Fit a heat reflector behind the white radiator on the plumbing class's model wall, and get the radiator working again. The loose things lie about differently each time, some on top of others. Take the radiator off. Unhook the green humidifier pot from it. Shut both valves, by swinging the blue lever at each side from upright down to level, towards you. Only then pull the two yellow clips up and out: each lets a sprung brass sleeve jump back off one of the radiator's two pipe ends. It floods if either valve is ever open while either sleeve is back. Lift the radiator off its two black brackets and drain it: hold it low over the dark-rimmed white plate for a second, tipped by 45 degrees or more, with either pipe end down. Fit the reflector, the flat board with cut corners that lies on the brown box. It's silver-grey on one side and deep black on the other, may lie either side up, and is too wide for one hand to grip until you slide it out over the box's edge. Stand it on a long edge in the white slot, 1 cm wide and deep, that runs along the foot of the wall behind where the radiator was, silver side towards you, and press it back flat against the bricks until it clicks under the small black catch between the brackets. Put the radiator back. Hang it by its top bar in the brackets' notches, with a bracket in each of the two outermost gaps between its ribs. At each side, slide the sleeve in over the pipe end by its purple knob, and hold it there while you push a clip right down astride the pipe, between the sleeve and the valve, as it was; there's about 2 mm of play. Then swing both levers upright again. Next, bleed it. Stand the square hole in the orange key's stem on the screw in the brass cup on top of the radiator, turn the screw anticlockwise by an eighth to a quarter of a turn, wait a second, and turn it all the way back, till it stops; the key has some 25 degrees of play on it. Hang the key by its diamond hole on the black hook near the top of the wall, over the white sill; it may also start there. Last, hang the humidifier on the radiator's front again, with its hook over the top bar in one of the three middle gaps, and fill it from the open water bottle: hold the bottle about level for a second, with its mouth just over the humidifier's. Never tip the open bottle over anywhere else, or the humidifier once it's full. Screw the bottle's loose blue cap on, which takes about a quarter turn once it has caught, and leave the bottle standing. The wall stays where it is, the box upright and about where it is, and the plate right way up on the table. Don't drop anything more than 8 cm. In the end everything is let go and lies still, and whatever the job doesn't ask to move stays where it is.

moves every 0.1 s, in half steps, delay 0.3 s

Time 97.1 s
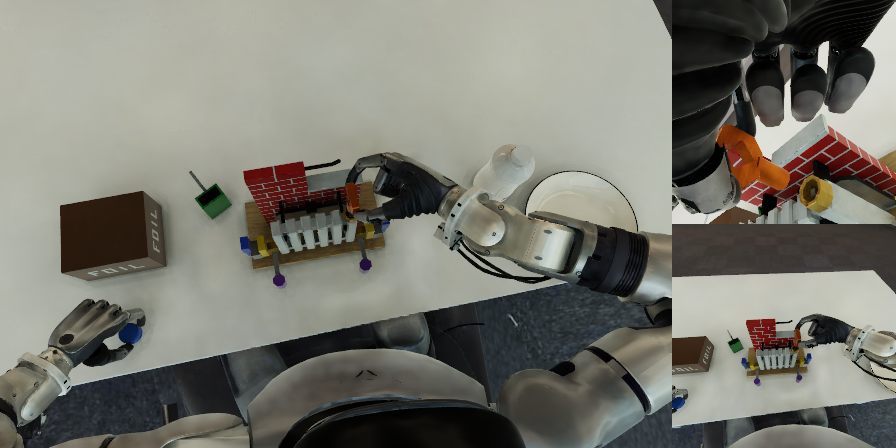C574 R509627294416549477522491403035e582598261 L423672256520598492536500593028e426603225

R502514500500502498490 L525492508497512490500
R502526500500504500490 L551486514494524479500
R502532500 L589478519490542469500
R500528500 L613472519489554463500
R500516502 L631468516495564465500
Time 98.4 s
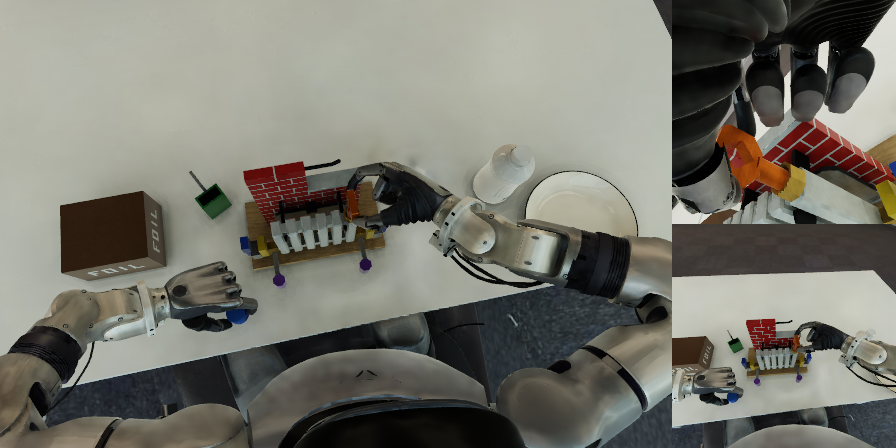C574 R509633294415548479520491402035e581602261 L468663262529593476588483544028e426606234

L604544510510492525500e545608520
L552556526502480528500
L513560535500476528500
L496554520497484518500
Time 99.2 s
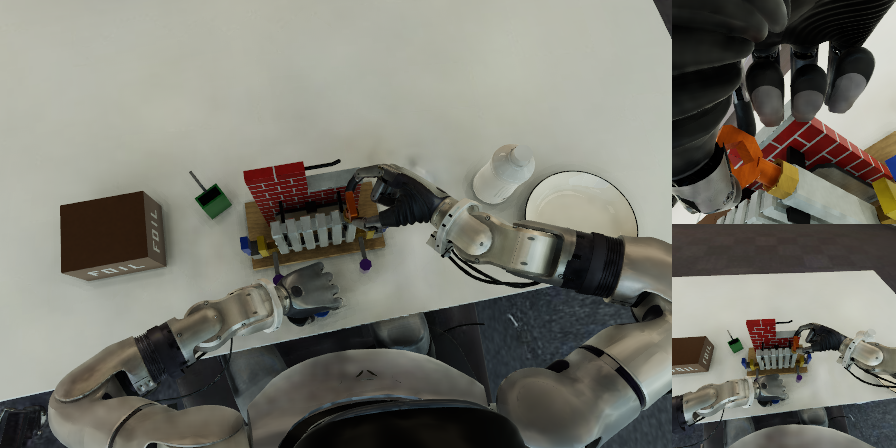C574 R509635294415548479520491402035e581603262 L494677265504599484591503541028e435626239

L508504495500500498508
L508502497
L508502495
L508504495
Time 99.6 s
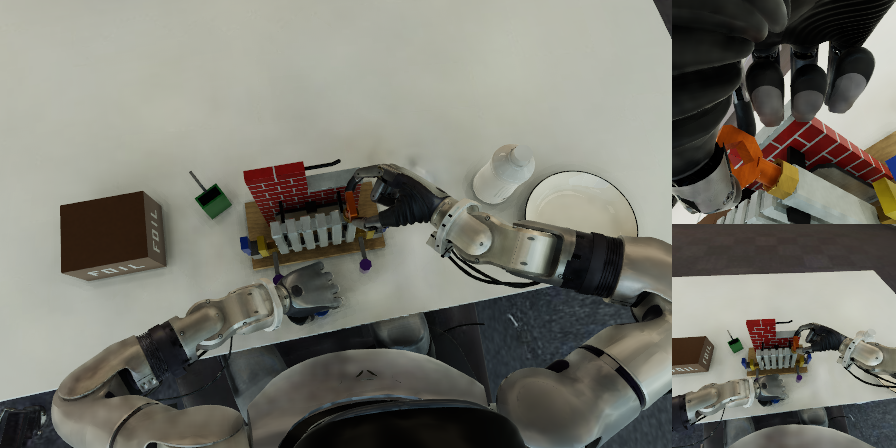C574 R509635294415548479520491402035e581603262 L494677265505599486592501540028e435627239

L508504495
L508504495498500500515
L508504495498500500515
L508504495498500500512
L500500500500500500508
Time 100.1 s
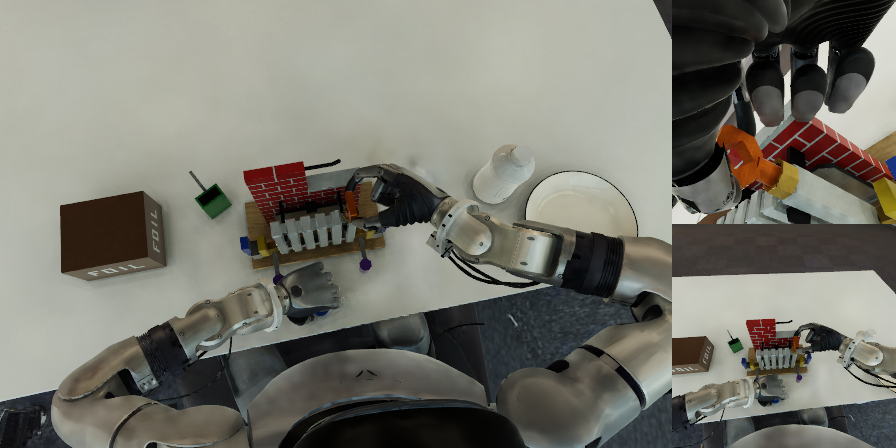C574 R509635294415548479520492402035e581603262 L494677265505599486592501540030e435627239

L500500500500500500500
L506504498
L510502497
L510500497
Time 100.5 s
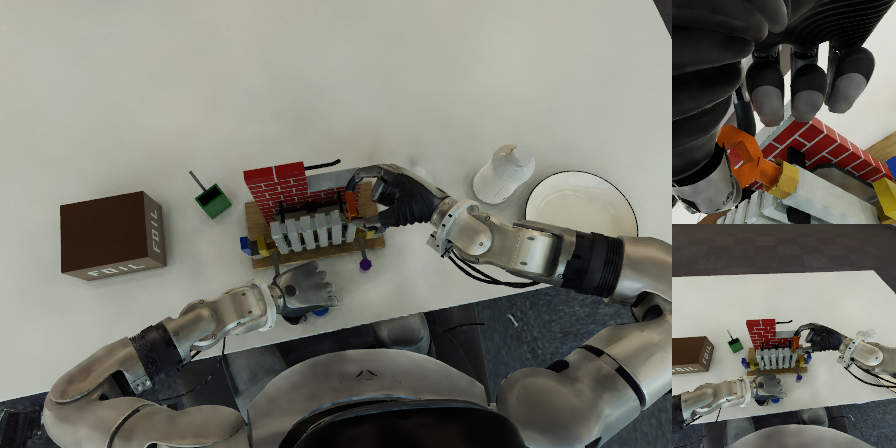C574 R509635294415548479520492402035e581603262 L492677266505599487591500541040e434626238

L510500497
R500500500500500500514 L521476492
R500500500500500500507 L529454488498500496500
R500500500500500500513 L501418490501492482500
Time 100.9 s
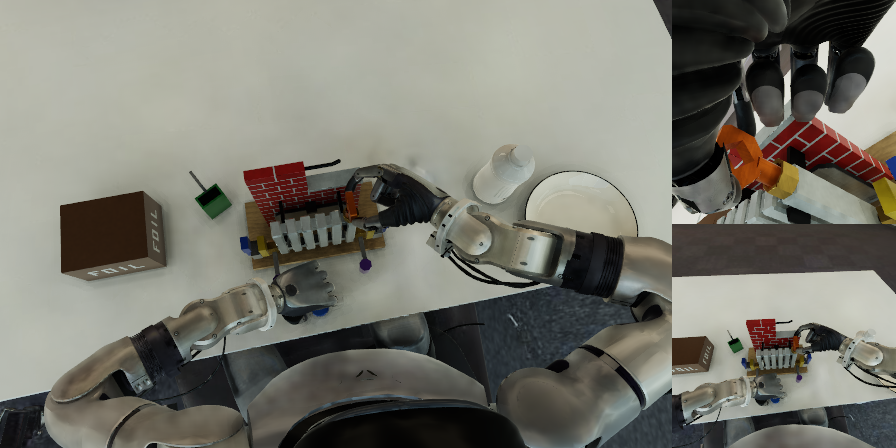C574 R509635294415548479520492402035e581603262 L492677266505599487591500541040e434625238

R500492504504500502514 L472392496505484466500
R517470507504500500507 L447380510507478456506
R535448511 L448376520508478446506
R512442499530484480495 L443390542508476446508
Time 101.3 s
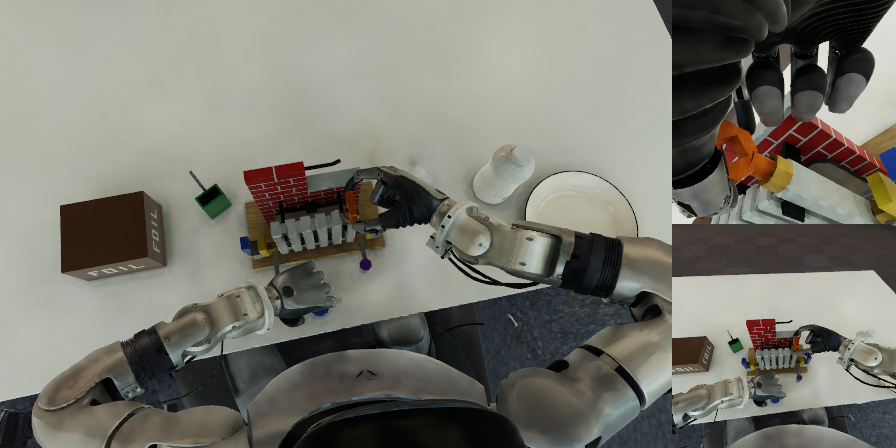C574 R509636294416549478520490403044e581602261 L489671265506599486589501545040e432621236

R477448484555466460495 L435406561508474448506
R460470479569452441492 L429440583513476465508
R461486485567450433493 L422468594513480483507
R469504488560446429491 L426502602525488518507
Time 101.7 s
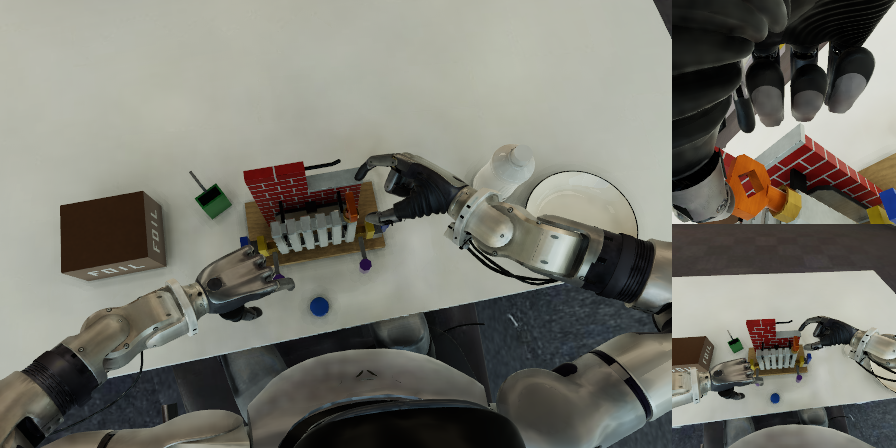C574 R512628295421557479525499403046e582597260 L476654269531595493578479559047e426602229

R479512492556446426494 L426526600531492545505
R492518495554442426494 L439544587541496569500
R504518498552440428500 L449548580550494582500
R518520501549436434500 L471540568556496583500
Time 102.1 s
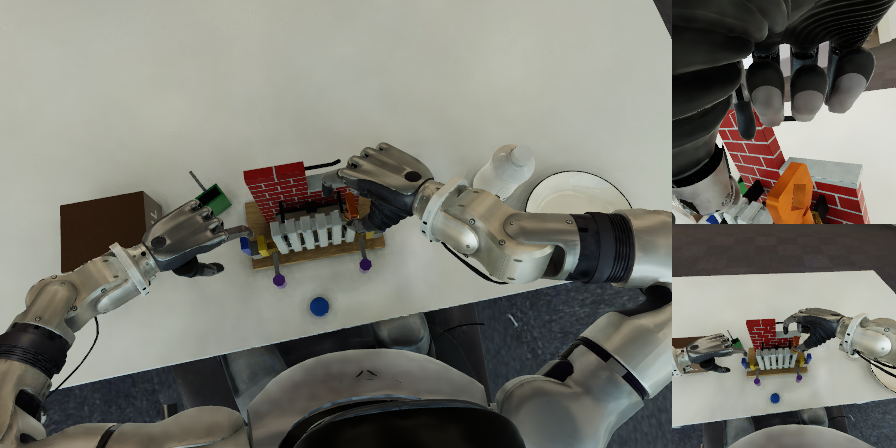C574 R503625291457589486561517423035e575591267 L462650286534594507571470564054e426604232

R524518502547434438500 L489530563560498579500
R528516506542438447500 L500522552555498567500e514560497
R527512508538444457500 L505516543550498556500e518562499
R523508510528458470500 L505504537543500542500
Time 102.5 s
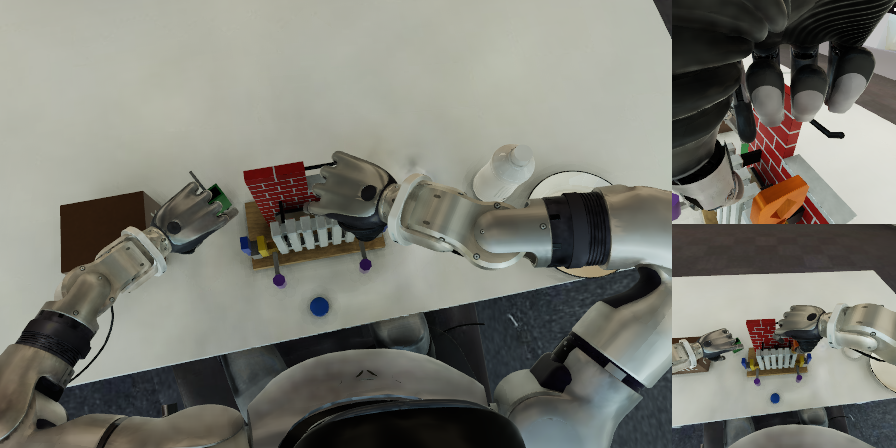C574 R503627289499600507591504459030e568583270 L453660298487594531579491561055e427609235

R519506510522466478500 L505494533538500533500
R509500509513482489500 L509496517521500518500
R505498508506494496500 L507492511511500507500
R502496506 L508490507506502500500
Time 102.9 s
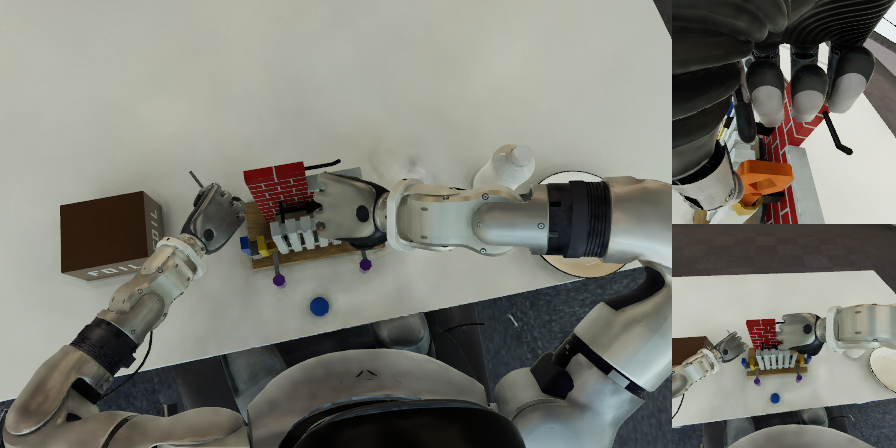C574 R507629289516594530599487490030e567580270 L452665304459575552580501561055e430618235

R502494506 L511490507
R502496506 L511490507
R500496506 L511490507
R500496504 L509490507
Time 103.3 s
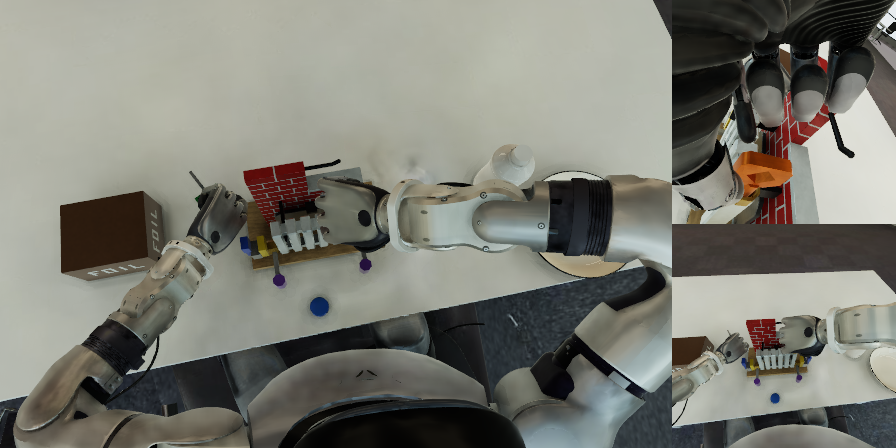C574 R508629290517592534599483495030e567579270 L452665305454569556579504561055e430620235

R500496504 L508490505
L504494504
L502496502
hold
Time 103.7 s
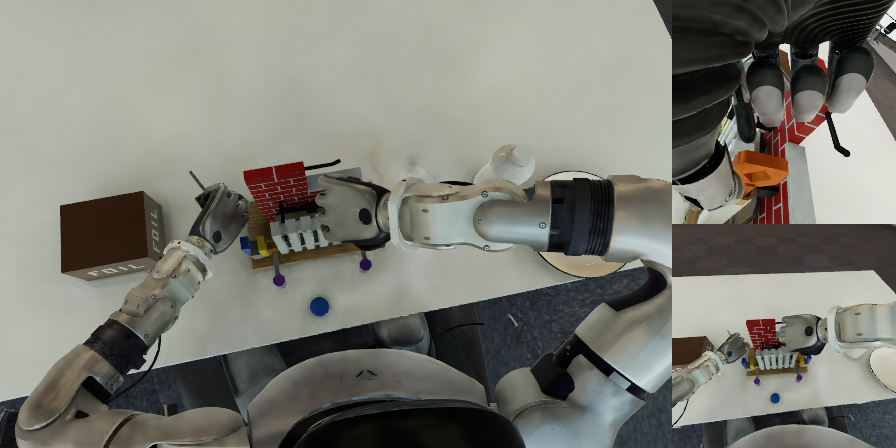C574 R508629290517592535599484495030e567579269 L453665305455569557580503560055e431621235

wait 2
R500510502
R500516504
R500520506500500498500
R500518506
